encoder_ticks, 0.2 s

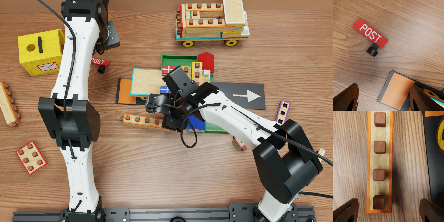R joints 37 108 72 -36 -16 -41, 300 31 70, 9 40 -91, 98 -17 2, 61. L joints -5 133 136 -79 -7 -24, 498 221 171, 25 9 -96, 34 -94 0, 53. Camera 18 44 908, 34 -2 -94, -3 -100 1
2474,3278,2869,1634,1870,1582,61,1993,3564,3596,1147,1973,1771,53

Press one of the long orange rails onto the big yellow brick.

2488,3287,2849,1645,1877,1600,62,1993,3564,3596,1147,1973,1771,53
